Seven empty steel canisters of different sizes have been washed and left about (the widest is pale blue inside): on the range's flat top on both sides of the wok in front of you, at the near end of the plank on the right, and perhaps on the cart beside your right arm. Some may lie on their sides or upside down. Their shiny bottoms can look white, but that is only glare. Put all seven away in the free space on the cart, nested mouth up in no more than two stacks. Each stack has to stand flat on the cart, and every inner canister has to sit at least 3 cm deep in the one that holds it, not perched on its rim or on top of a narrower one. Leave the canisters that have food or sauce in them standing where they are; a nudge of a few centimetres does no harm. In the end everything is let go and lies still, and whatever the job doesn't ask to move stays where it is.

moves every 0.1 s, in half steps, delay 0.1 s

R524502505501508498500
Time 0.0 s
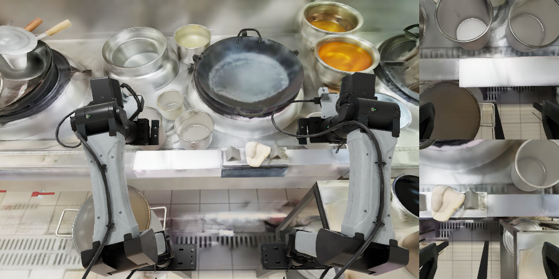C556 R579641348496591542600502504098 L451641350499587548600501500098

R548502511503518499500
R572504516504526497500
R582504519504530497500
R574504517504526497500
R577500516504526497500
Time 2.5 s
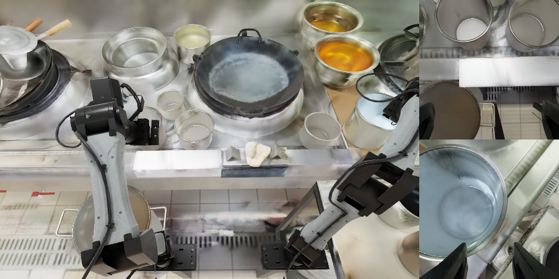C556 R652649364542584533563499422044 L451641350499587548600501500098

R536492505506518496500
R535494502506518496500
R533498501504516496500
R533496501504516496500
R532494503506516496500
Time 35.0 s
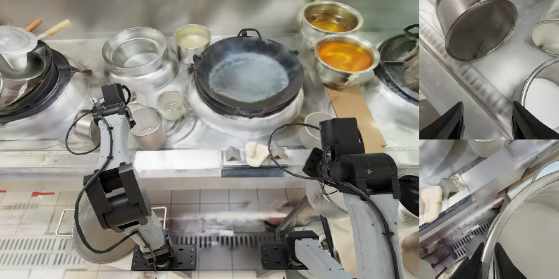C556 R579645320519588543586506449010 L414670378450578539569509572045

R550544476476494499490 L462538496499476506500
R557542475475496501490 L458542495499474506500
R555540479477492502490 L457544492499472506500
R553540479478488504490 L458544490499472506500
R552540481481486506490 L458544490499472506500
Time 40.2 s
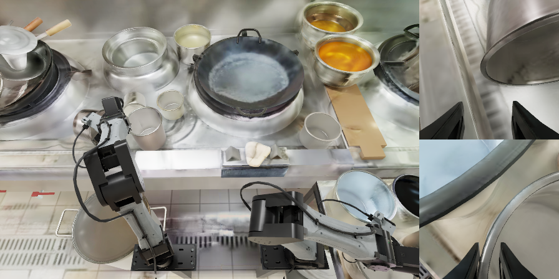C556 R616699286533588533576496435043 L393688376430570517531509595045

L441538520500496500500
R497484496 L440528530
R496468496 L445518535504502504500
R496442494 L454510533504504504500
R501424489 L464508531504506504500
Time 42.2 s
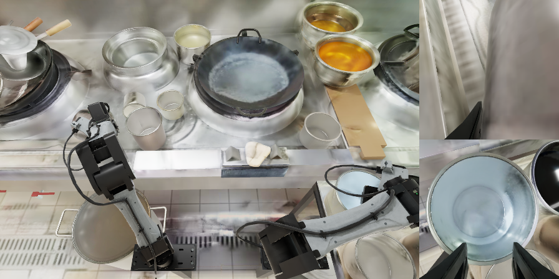C556 R617662309528588538594483470043 L379698381430570516531509595010

R487466547504496491500
R485464544505498489500 L502476496
R482464545508498488500 L505454494501498498490
R480466539507498490500 L509428491507500495490
R483468534508500493500 L511404492515500492490
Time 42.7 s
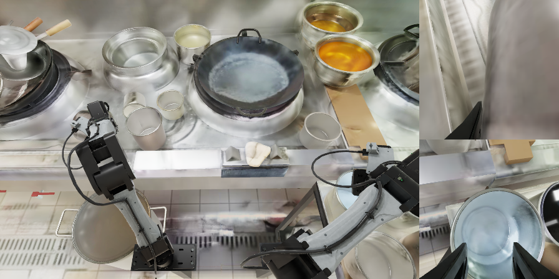C556 R612657321529584546596478480043 L380697379432572513531512594010

R489472526506504492500 L512392495520502492490
R487474525508504493500 L510372498530502490491
R485474526508502493500 L513350502539500488491
R493478514505506494500 L504354509539498497491
R494480513505506494500 L502348514545496500491
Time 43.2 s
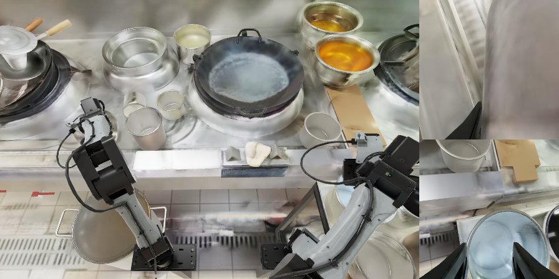C556 R607654328528581552596476485043 L385690375444582514534507594010

R489476517508504493500 L515352505544498493491
R481472524510502494500 L533354492544502484491
R483474521509502496500 L531360496546502485491
R483474521509504496500 L542360501548504484491
R482470522510502494500 L556364499547508481491
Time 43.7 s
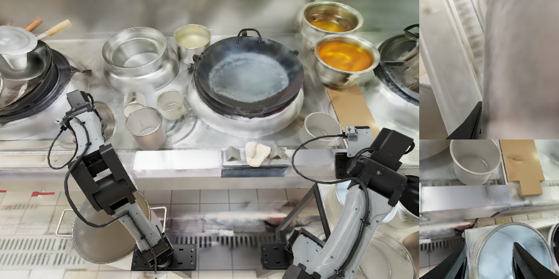C556 R602651333527578557596474490043 L391677372456586524534491594010

R483470521510504494500 L558378496544508484491
R484470519512504495500 L567386496544510484491
R482472518512504495500 L576396491541512480491
R481472515512504495500 L586412480536514478491
R481472515512504495500 L593430480531516478491
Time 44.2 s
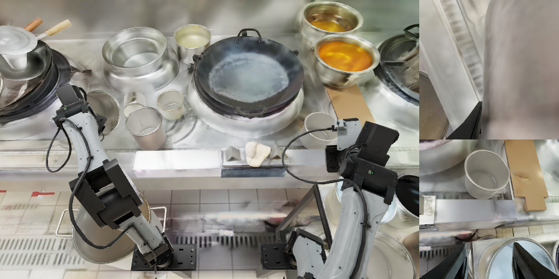C556 R595647339525573564596472495043 L403664369470586540536472589010

R481474515511504496500 L599440480530518477491
R481474515511504496500 L606444481527520478491
R491478509508508497500 L584450488524516483491
R491476509510508498500 L591450492523518485491
R488472510513506497500 L599454489523520485491
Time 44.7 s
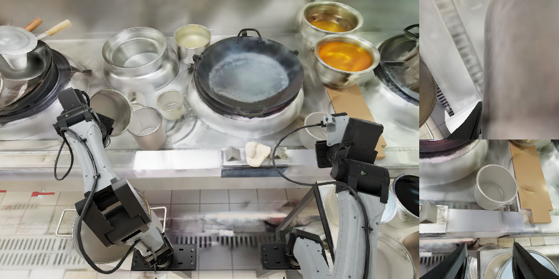C556 R589645342523570568596471498043 L416660365483586548538460584010

R480468513513504497500 L612456482522524482491
R489474508510506498500 L591456488521520484491
R489474508512506499500 L591456488521520486491
R487472509513504497500 L598460487517520484491
R479472512514502498500 L614464483515524483491
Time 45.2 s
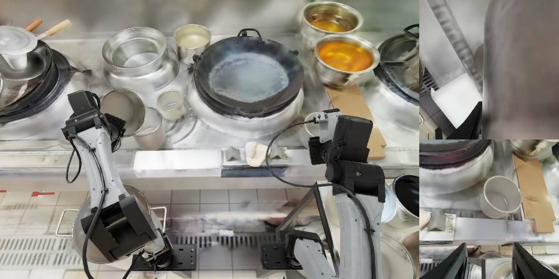C556 R583642345520566573595470501043 L431658362495585552541454579010

R487476507510506498500 L591464488516520486491
R488478505509506500500 L589464487516520486491
R484476505511506501500 L596468483514520485491
R478472509513504500500 L612470478513524482491
R487474507512506499500 L592470481513520484491
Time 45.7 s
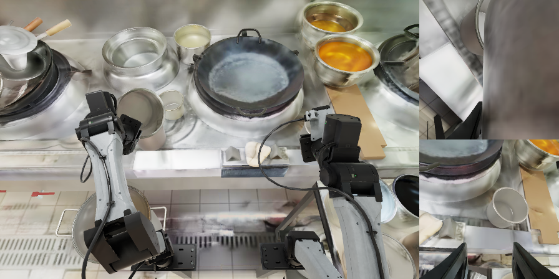C556 R576639348516562577595470505043 L447656360507584553546450573009

R489474504511506501500 L589468482510518485491
R485472504513504502500 L592472481510520485491
R477468506514502503500 L606472477508524484491
R487472504513504502500 L584470480510518485491
R485474504513506502500 L585472478508518484491
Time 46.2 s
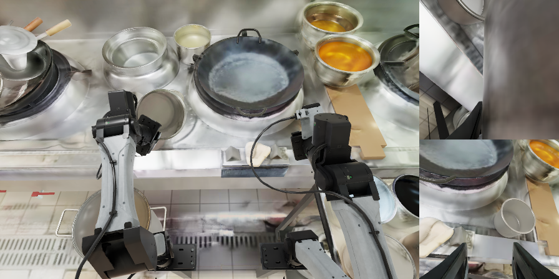C556 R570637349511558581595470509043 L462655358518584551551448569009

R480472504514504503500 L589474478505518485491
R474472503514502503500 L605476474504522484491
R488478501512506504500 L581474478505518485491
R487480500510506503500 L578474479504518484491
R482480500512504504500 L585474478501518485491
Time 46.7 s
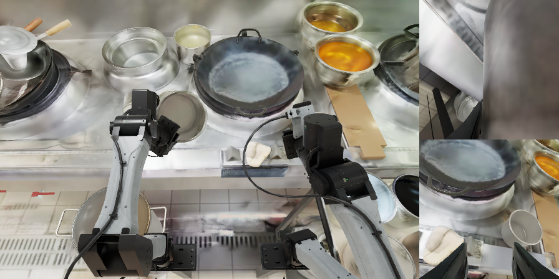C556 R563634350506553584595470512043 L476655356527585545554448566009

R475478501513500506500 L603474478499524484491
R487482498509504504500 L579472486501518485491
R486488497507504504500 L577470489500516482491
R479486498509502504500 L584468488500518482491
R472484497511500505500 L603468487496524480491
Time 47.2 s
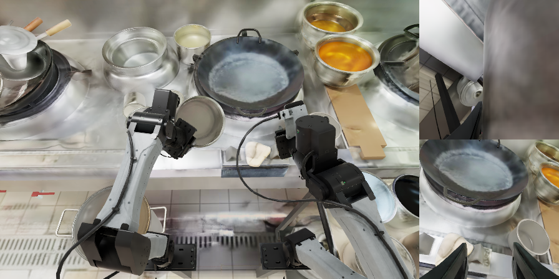C556 R556630350499548588594471517043 L491657352535587534559451564009

R486490497508504506500 L582468488500520482491
R487496496506504505500 L578472488498518481491
R486498497506504505500 L575472488496518480491
R482502496504502504500 L580472488496520480491
R487508498503504504500 L573474488496518480491
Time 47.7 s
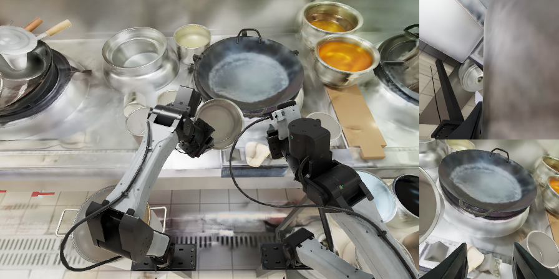C556 R549627349492543590594473521043 L505659351542588522563454562009

R496508498503506504500 L556470486500514482491
R498508499501508503500 L548466488502512483491
R498510499501508503500 L546466489502512483491
R500510500501506503500 L546466489502514483491
R502510501502508501500 L544468488502514483491
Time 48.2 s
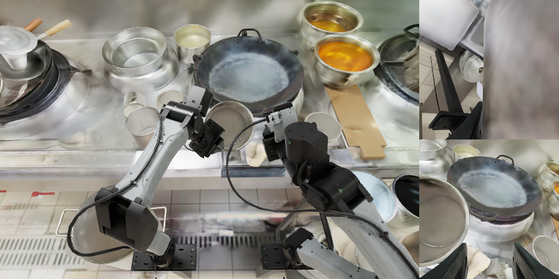C556 R546626348489540591594474523043 L511661350545588516565456562009

R502510501500506500500 L541468489504514484491
R500510500502506501500 L541466489504512484491
R502510501501506503500 L541466489504512482491
R502510501499508502500 L537466489504512482491
R505510503499508502500 L531464491506510483491
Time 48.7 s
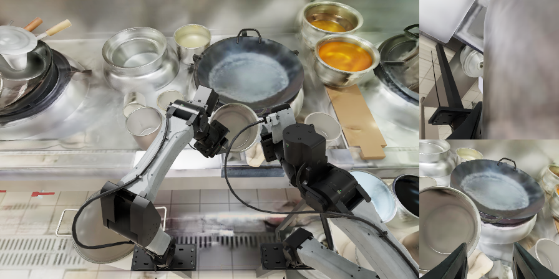C556 R545626348487539591594475524043 L514662349547588511565457562009

R508510502499508502500 L529462492507510486491
R508510502498508499500 L526462493507510486491
R510510503498508499500 L526462493507510486491
R510510503500510500500 L524462492507510486491
R507510504498508499500 L520468492508508488491
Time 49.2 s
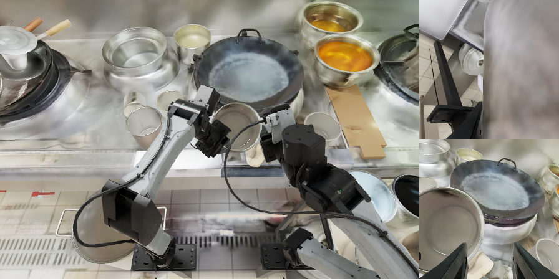C556 R545626348488539591594475523043 L516660349549586511565455561009

R505508503 L513476493507506490491
R504504502 L504482496505504494491
L501484498506502496491
R499504502 L500486500506502496491
R497504501 L498488499505500498491
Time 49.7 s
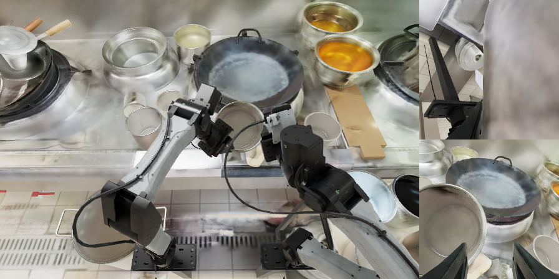C556 R546627348491539592595475520043 L518658348552585510565453559009

L500494500
L499498502
hold
L499504502
L499504502
L499504502
L499504502
L499504502
hold
L499504502
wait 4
R497514519495498502500
R495526540491498504500
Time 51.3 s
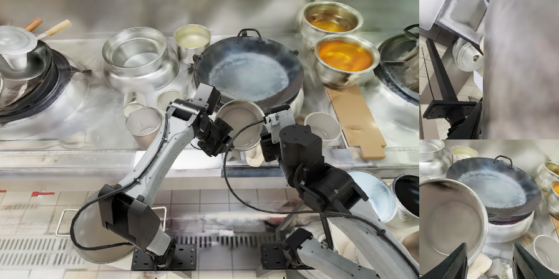C556 R545627348491540591595475521043 L518657348553584512565451558009

R490540560488496505500
R486542564488494505500
R487534554489492504500
R487526543494492504500
R491516536499494502500
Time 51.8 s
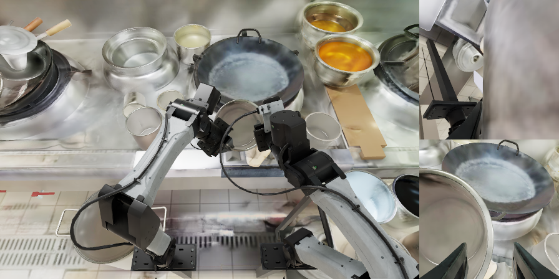C556 R544637361490549587595478523043 L518657348553584512565451558009

R495510529504494502500
R496512525
R498510521
R499506520
R500504518
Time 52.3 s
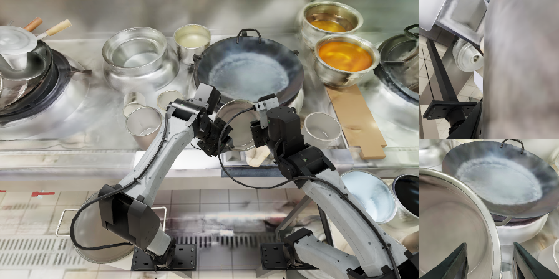C556 R542640365489548587595479523043 L518657348553584512565451558009

R500504518
R500506518
R501504516
R502500510
R504496506
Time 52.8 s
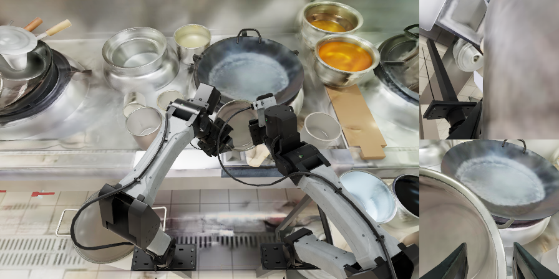C556 R542642368489548587595479524043 L518657348553584512565451558009

R504494504
R504494506
R504492506
R503494504
R501496503500500500480
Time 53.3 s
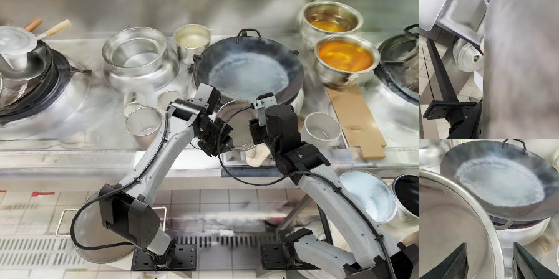C556 R542642368489548587595479524043 L518657348553584512565451558009

R499496502500500500480
R502496501500500500490
R502494501
R500494500
R500494500
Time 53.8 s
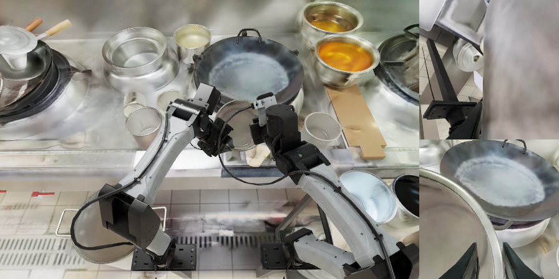C556 R542642369488548587595479524024 L518657348553584512565451558009

R500494500502500501476
R500494500502500501476
R498494499500498500489
R496494498502496496489
R496494498502496496490
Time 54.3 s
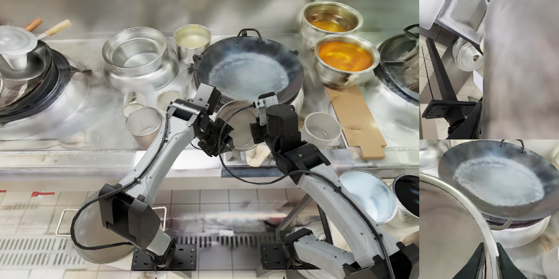C556 R543642369489548587596481522011 L518657348553584512564451559009

R496494498500496496490
R496496498500496496490
R496496498502496496490
R496496498
R496496498
R496496498
R498496499
hold
hold
R496498498
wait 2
L498502499502502501517
L498502499502502501517
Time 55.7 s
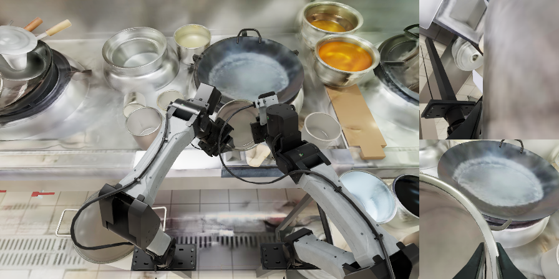C556 R543642369489547587595479523011 L519657348554584512565450558013

L498502499499500502513
R504498500500510513490 L499502497496494500500
R506498501499510515490 L499500497494492499500
R506498501499510515490 L498500499494492499500
R506498501499510515490 L498500499494492499500
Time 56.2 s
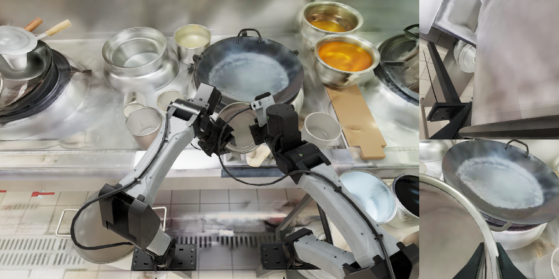C556 R542642369488548587592473528011 L518657348553584512567450555025

R504498500499510515490 L501500498496494500500
R504498500499510515490 L490482493
R504498500500510513490 L479464487
R504498500499508511490 L463446484502498501500
R504498500501506507490 L448438487505498503500
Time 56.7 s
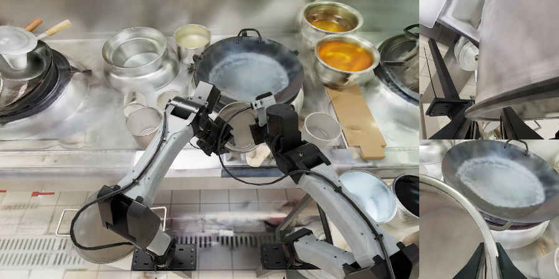C556 R542642369488548587594478526011 L516653347552585511565452559025

R504498502 L457450492508502502500
R513494504502508505490 L448462501514504507500
R525492508502512510490 L431476504515504514500
R525490508504512511490 L428480506514504516500
R538486510504516513490 L424486513520504519500
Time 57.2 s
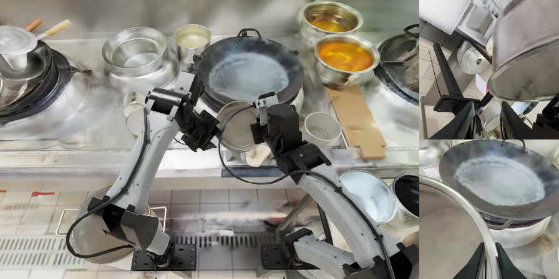C556 R544642369490548587596483521010 L504645347548586517565452559025

R545482509503518517490 L419494518521506521500
R551482510504520520490 L410502520521504526500
R532484507504512515490 L435504514514506521500
R534480504503512517490 L435506514513506522500
R540478500501514521490 L428510520512506524500
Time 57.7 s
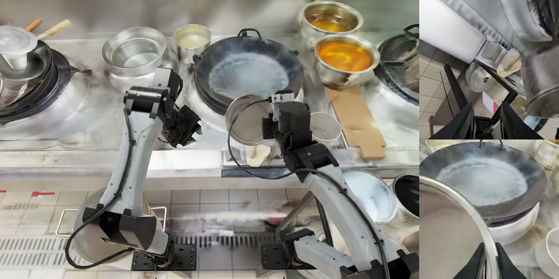C556 R553641370497546589599491508010 L491644351537589527570454555025

R555474498500518522490 L411514525513504527500
R538470499503512517490 L434512516510506521500
R538460496505510521490 L436516520509506522519
R544452493506512523490 L431522526509506522519
R557446488505516525490 L417528532509504527509
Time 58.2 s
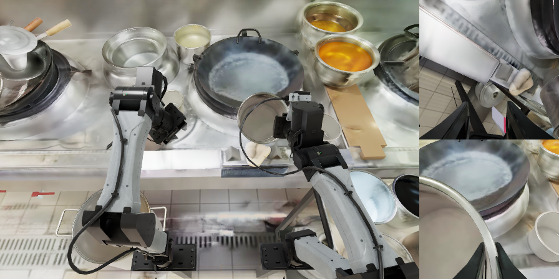C556 R565643368504551586600503494010 L477645357526590536574458552044

R538446495508510520490 L436530521503504521500
R538450490506508519490 L438540521498506521500
R546456485503508521490 L431548526497504523500
R560458479502512523490 L419556533497504528500
R538454488507508517490 L437554522494504521500
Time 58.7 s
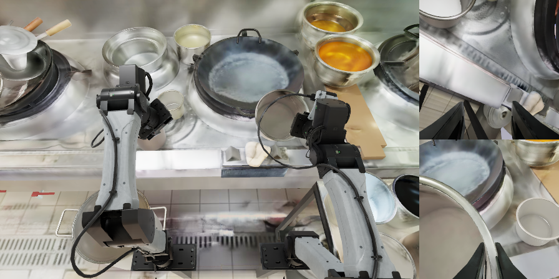C556 R579641363510556582597514478010 L463646364514589544578463550044

R534454486505506516490 L438554521493504523500
R540460478502506519490 L432556524495504524500
R559462471498510521490 L419560531494502526500
R538462486504504515490 L437558518489504521500
R533466488502502514490 L437560518489504521500
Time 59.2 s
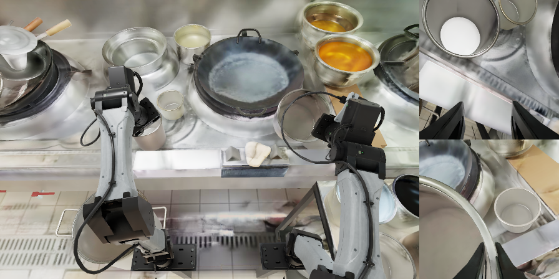C556 R591638356516560579591523464010 L450651370501588548582472550044

R537478480496502518490 L433560522492504525500
R554482473492508521490 L419564529493502528500
R538478488498500513490 L439562514488502523500
R534478486499498511490 L440564512487504522500
R537484476496498513490 L436562517489504526500
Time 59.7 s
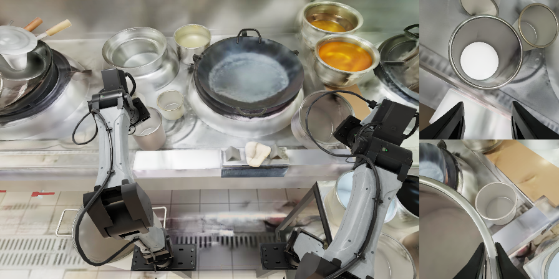C556 R602638348518567572582530452010 L439655377489585551585481550044

R552488468493504514490 L423568524490502529500
R533484488498496508490 L445566508486502520500
R530488486496496509490 L453564501484502519500
R533490474494498513490 L455558504487502518500
R547494465492504512490 L451558509488502519500
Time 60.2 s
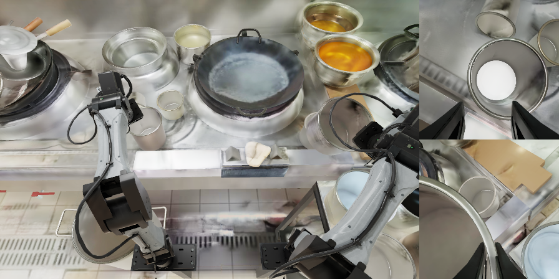C556 R612639339519575563572533439010 L429659383477581554586491550044

R552498463490506511490 L462558499485502513500
R548502462488506510490 L476554490485502508500
R544502466490504511490 L487544489487502504500
R542506461489508508490 L490540488487502504500
R544512453487510509490 L490538488487502503500
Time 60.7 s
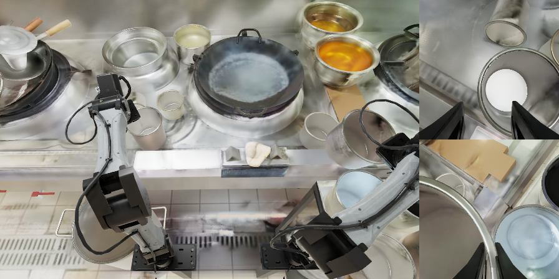C556 R623641327522583551559530425010 L425662384472580553586496550044

R537512458487508507490 L492538489487502503500
R538518456484512505490 L493532492488502501500
R534522450482516504490 L496524496493502501500
R528518458487512504490 L497512496
R523526454484518505490 L499504497
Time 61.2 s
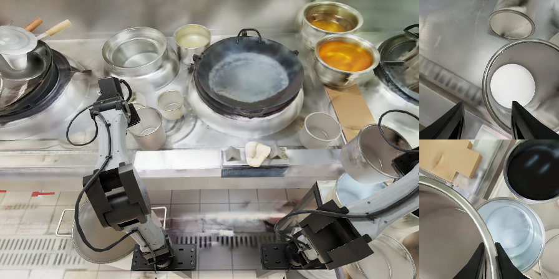C556 R630644314527589537545522413010 L424667382472583549587500549044

R518534455483518507490
R513536460484518510490
R506540461485518508490
R504536466487518507490
R500534469488516505490
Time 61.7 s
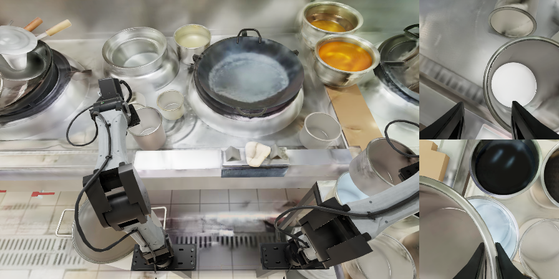C556 R632649306530593523532513406010 L424667382472583549587500549044

R500524473492514503490
R499518479495508502490
R499516484496506503490
R498518486496506504490
R497518487496506504490
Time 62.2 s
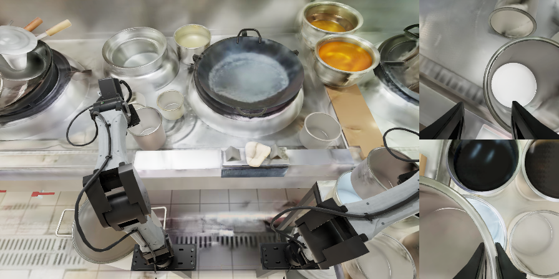C556 R632652302533593515523508403010 L424667382472583549587500549044

R496518485495506502490
R496518485495506502490
R496514489
R498512495
R500510500
